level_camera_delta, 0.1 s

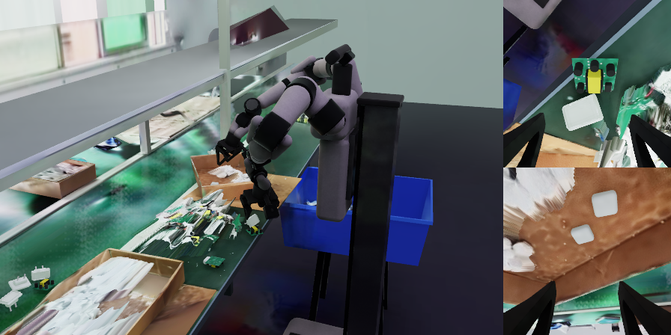R -113 696 1983, -38 90 21, -53 -3 -84, 52. L 18 755 1605, -13 95 29, -92 -1 -38, 71. Camera 823, 0 34 94, 100 0 0

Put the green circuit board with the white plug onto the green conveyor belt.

R500500500500500500499 L497527506499499500499
